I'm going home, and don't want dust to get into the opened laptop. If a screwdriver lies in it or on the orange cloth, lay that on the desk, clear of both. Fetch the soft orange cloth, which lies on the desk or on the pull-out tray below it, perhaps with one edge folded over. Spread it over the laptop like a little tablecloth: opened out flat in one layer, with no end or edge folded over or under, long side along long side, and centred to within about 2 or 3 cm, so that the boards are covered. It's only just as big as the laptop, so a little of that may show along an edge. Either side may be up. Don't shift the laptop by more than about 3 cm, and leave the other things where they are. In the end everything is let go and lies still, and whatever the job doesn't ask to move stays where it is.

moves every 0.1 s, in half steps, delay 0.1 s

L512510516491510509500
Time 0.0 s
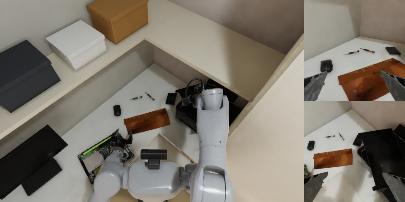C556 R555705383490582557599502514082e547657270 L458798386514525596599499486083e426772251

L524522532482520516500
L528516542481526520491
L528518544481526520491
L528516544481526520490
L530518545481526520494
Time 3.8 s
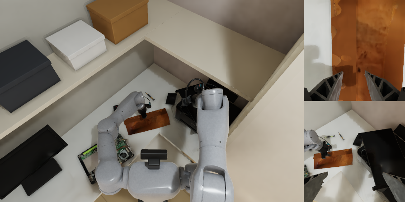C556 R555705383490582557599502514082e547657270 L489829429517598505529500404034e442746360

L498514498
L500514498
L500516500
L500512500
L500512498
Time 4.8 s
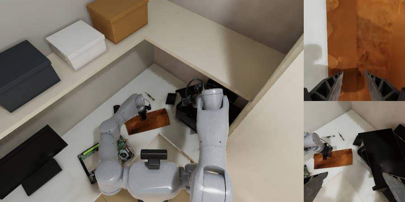C556 R555705383490582557599502514082e547657270 L489835428517598505529500404034e445749360

L500510498
L500508500
L500508500
L500508500
L500508500
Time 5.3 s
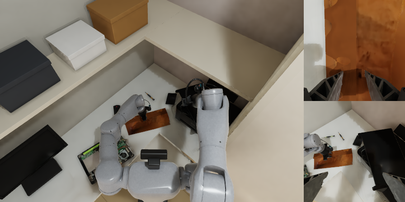C556 R555705383490582557599502514082e547657270 L489837428517598505529500404034e446750359

L500508500
L500508500
L500508500
L500508500
L500510500
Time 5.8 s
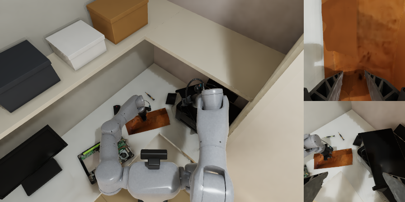C556 R555705383490582557599502514082e547657270 L489839428517598505529500404034e446750359

L500510498
L500500500
hold
hold
hold
L500502500500500500467
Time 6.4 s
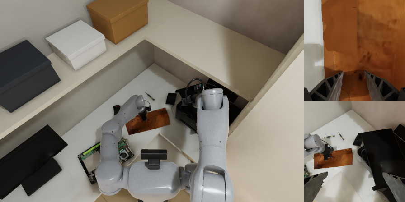C556 R555705383490582557599502514082e547657270 L490839429517598505529500404033e447751359

L500502500500500500467
L500502498500500500481
L498502498500500500492
L500502500500500500492
L500502500500500500492
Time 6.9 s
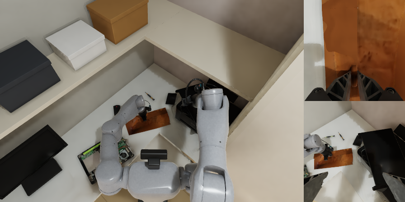C556 R555705383490582557599502514082e547657270 L490839429517598505529500404009e447751359

hold
hold
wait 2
L497476508502500500492
L496450516504500501492
L494436527508500501492
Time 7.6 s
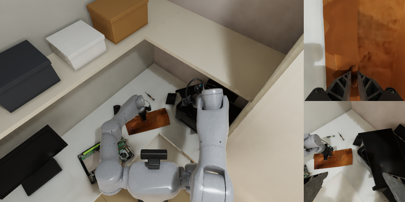C556 R555705383490582557599502514082e547657270 L489837429517598506529501404009e446750360

L494438529508500503492
L492448539514500504492
L491454551521500505492
L490472555523500505492
L492486559525500506492
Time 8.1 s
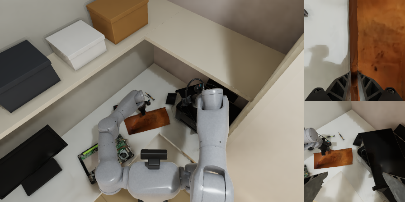C556 R555705383490582557599502514082e547657270 L487825438513598518529513405009e443745361

L492508555525500508492
L495522546521500507492
L498518526512500504492
L499518518510500501492
L499518522512500502492
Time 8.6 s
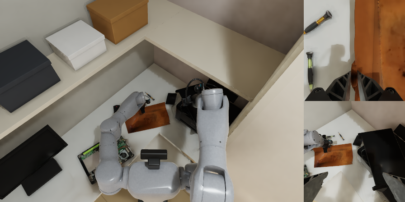C556 R555705383490582557599502514082e547657270 L484828449507593535527532409009e446747360

L499522518508500501492
L502514514506500501492
L500510512506498501492
L503508510
L501510510504500501492
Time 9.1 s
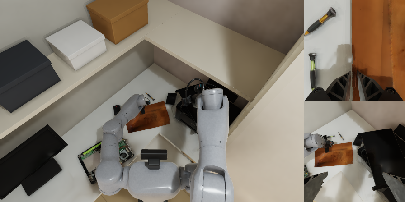C556 R555705383490582557599502514082e547657270 L484833453506591541527538411009e449750360

L501508510
L501510508504500501492
L501508508
L502506502
hold
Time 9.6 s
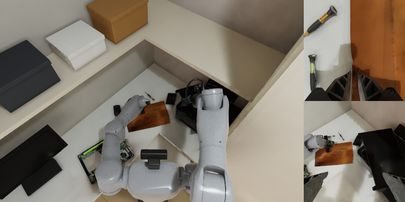C556 R555705383490582557599502514082e547657270 L484836455506590543526540412009e452752359

L502496502
L502496502
L502496502
L502496502
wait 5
L500500500500500500522
L500500500500500500522
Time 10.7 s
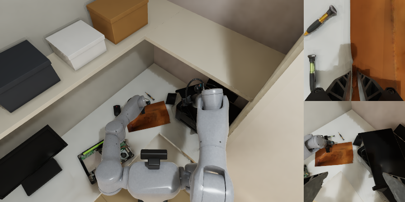C556 R555705383490582557599502514082e547657270 L484835455506590543527540412011e452752359

L500500500500500500517
hold
hold
hold
hold
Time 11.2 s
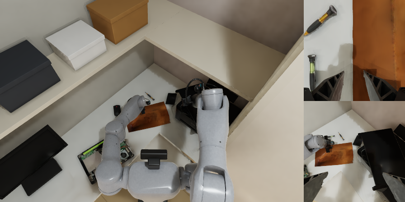C556 R555705383490582557599502514082e547657270 L484835455506590543527540412030e452751360

L500476500498492500500
L498452498496484497500
L497444495497480493500
L489454490495478493500
L484470484493472493500
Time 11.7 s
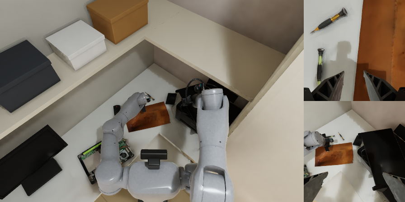C556 R555705383490582557599502514082e547657270 L483827454502591541538537415030e448749360

L483480479493466493500
L478490473493464493500
L477496466491464491500
L475498466491466491500
L452494465490458497500e467398518
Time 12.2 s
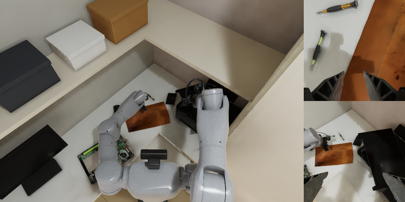C556 R555705383490582557599502514082e547657270 L481824448500594535562528427030e443747360

L435494456488450498500e468406514
L426498451484444498500e465422505
L421500446484440496500e462440499
L423500447484440496500e458462494
L430502450484444496500e461476490
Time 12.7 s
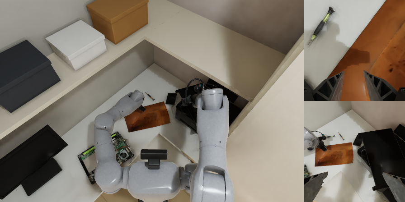C556 R555705383490582557599502514082e547657270 L474823441495596528583519448030e438735362

L443504458487452494500
L459504474491462493500
L471504480491464493500
L470506482491464493500e492490497
L468508483493462493500e490488497
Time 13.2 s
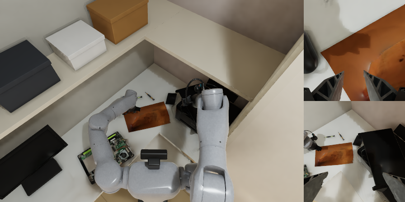C556 R555705383490582557599502514082e547657270 L464823432493599514598509482030e431732360

L460506486493462495500
L462508482491464495500
L464508485493466495500
L471508488493470495500
L477508491495476495500
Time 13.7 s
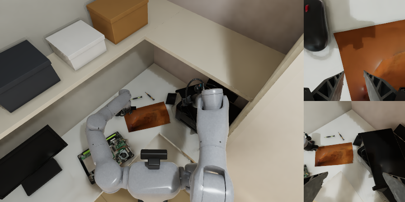C556 R555705383490582557599502514082e547657270 L456825428496600506599503513030e429731359

L484506496498486498500
L487506494498488498500
L487506492496486497500
L483506492494484497500
L483506494496484497500e489522492
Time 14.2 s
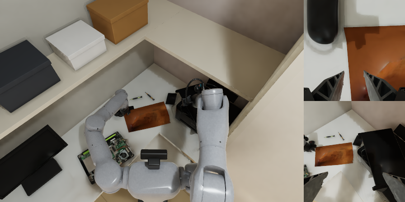C556 R555705383490582557599502514082e547657270 L453826426498600502596501527030e427732358

L483506494496484497500e485526490
L493506493497490495500
L496504497
hold
hold
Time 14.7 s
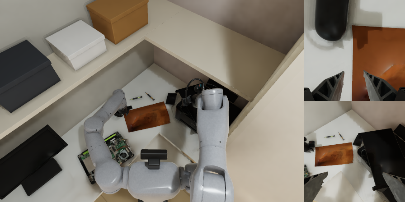C556 R555705383490582557599502514082e547657270 L451826425499600500594500534030e426736357

L500522498
L503538496500502500500
L503542492
L501534492
L501528496e505526497
L500524498e505526497
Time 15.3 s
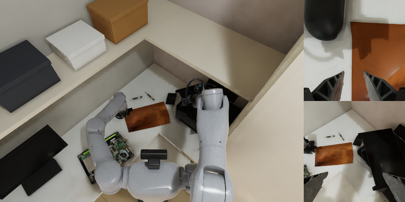C556 R555705383490582557599502514082e547657270 L451834425499600500594501533030e427739357

L505520497
L503514496
L500514498
L500516500
L500518498
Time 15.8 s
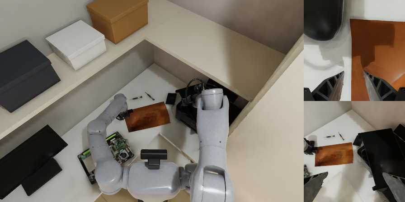C556 R555705383490582557599502514082e547657270 L452837425500600500594500533030e428743356

L500512498
L498506498500502500470
L498504498500502500470
L497504495498500500483
L501504496498500500492
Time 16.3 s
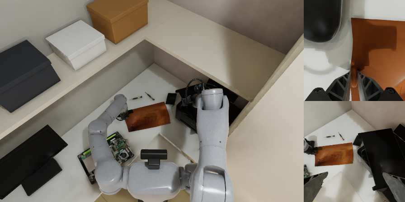C556 R555705383490582557599502514082e547657270 L452839425500600500595500533009e429744357

L498504498500500500492
L498502498500500500492
hold
hold
hold
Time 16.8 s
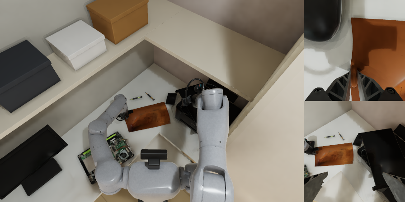C556 R555705383490582557599502514082e547657270 L452839425500600500595500533009e428743356

hold
L500482470500492500492
L502460442500486500492
L506446430500484498492
L509442435502484498492
L505446434502484498492e436494451
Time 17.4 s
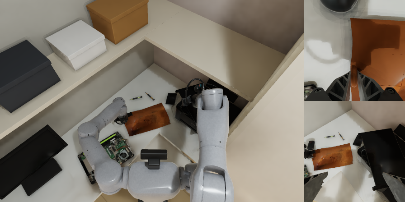C556 R555705383490582557599502514082e547657270 L452833412499600499590501543009e416740350

L501448434500484498492e441498447
L495460435500486498492
L487468436502488498492
L487476450502492498492
L478482452502492498492
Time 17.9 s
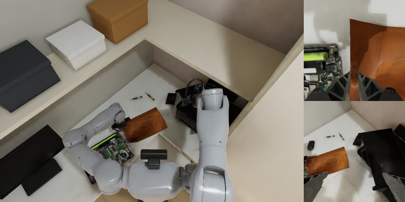C556 R555705383490582557599502514082e547657270 L450823395500600499584501554009e402737338

L471486445502492500492
L468488443500492500492
L468492443500492500492
L464492440500490500492
L462494442502490500492
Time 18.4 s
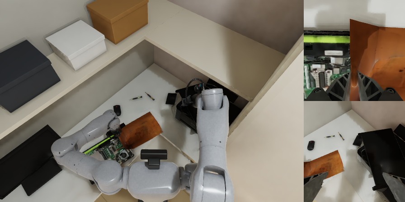C556 R555705383490582557599502514082e547657270 L443821381500600499580501561009e394734325

L459494446502492500492
L455496445500492500492
L457498449502494500492
L452500451
L448500450
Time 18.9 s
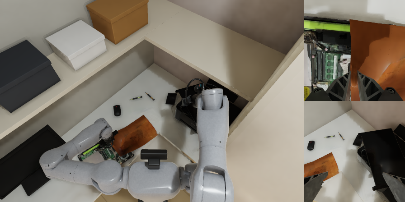C556 R555705383490582557599502514082e547657270 L432820367500600500576500565009e388729308

L448500454
L446502456
L444502456
L444502456
L445502458
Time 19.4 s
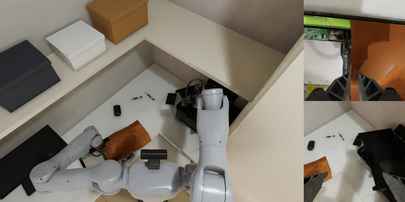C556 R555705383490582557599502514082e547657270 L419821355500600500576500565009e386724292

L443504458
L443504458e508462457
L441504457e510460461
L436504453
L439504457
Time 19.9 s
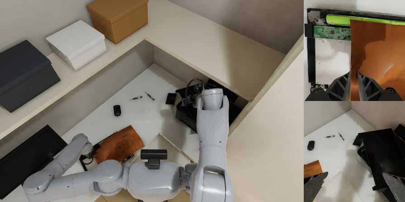C556 R555705383490582557599502514082e547657270 L406823344500600500576500565009e388717280

L443508460
L449512464
L461510474
L468510481
L474512486
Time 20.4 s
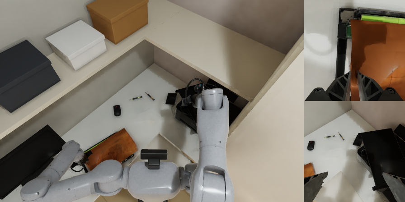C556 R555705383490582557599502514082e547657270 L394825335500600500576500565009e390712273

L474512484
L485506492
L486504496
L488504498
L485506494
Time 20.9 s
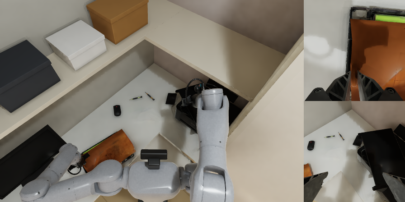C556 R555705383490582557599502514082e547657270 L390827332500600500576500565009e390712273

L487506494e499492506
L487506494e499492508
L484506496
L488502500
L493500503
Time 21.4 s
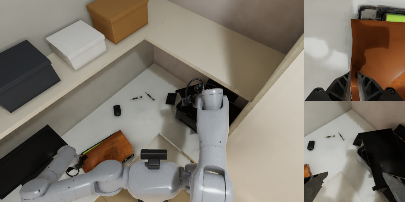C556 R555705383490582557599502514082e547657270 L387829329500600500575500566009e390711273

L497500506
L499500506
L499500506
L499498504
L499498504
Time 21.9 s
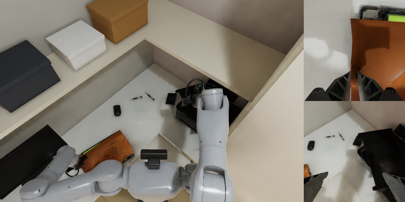C556 R555705383490582557599502514082e547657270 L387829329500600500575501566009e390711273

hold
hold
hold
hold
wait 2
L500500500500500500522
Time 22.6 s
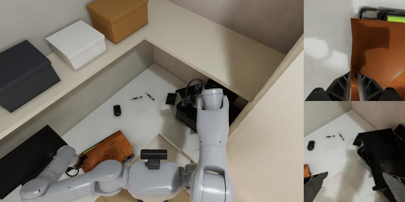C556 R555705383490582557599502514082e547657270 L387829330500600500576500566009e390711273

L500500500500500500522
L500500500500500500517
hold
hold
hold
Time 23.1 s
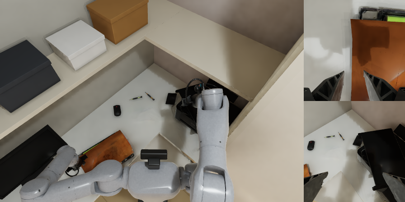C556 R555705383490582557599502514082e547657270 L387829330500600500576500566030e391710272

hold
L500472498
L498442498
L493424491
L490422484
L483414465
L477406450e553428453
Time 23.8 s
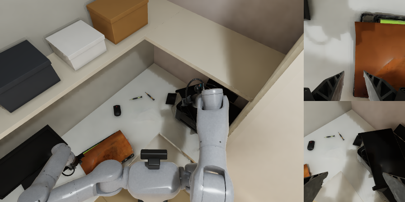C556 R555705383490582557599502514082e547657270 L386814327500600500576500565030e395704265

L482442467e536446477
L488482482
L503502496
hold
hold
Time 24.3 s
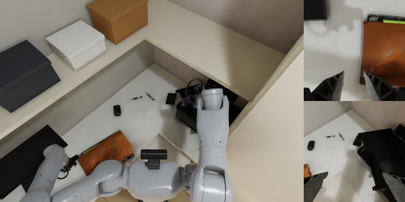C556 R555705383490582557599502514082e547657270 L383804322499600500575500566030e401696259

hold
hold
hold
hold
hold
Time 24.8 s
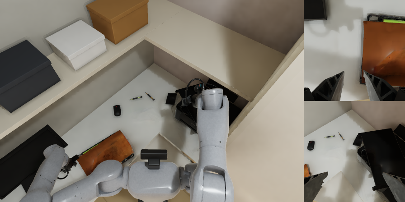C556 R555705383490582557599502514082e547657270 L383804322499600500575500566030e401696259

hold
hold
hold
hold
hold
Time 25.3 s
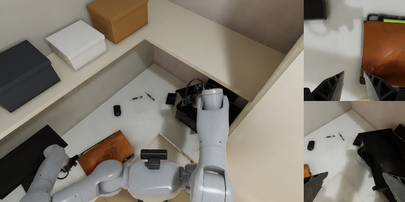C556 R555705383490582557599502514082e547657270 L383804322499600500576500566030e401696259

done
